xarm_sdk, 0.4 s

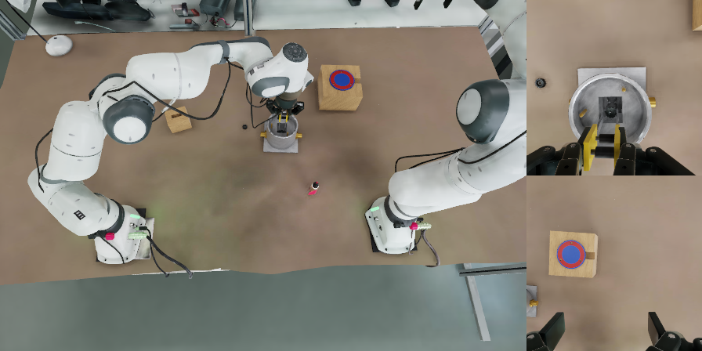R 529 -558 509, 5 -1 -100, 3 -100 2, 87. L 361 -120 183, 5 1 -100, -9 -100 -1, 32. Camera -260 -12 1160, 36 -2 -93, -4 -100 1
right.set_servo_cartesian([529.2, -557.9, 508.9, 179.1, -2.8, 1.6])
right.set_gripper_position(847)
left.set_servo_cartesian([361.5, -119.9, 182.8, -179.3, -3.0, -5.2])
left.set_gripper_position(311)

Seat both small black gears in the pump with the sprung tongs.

left.set_servo_cartesian([360.2, -120.8, 165.8, -178.8, -3.7, -3.9])
left.set_gripper_position(0)
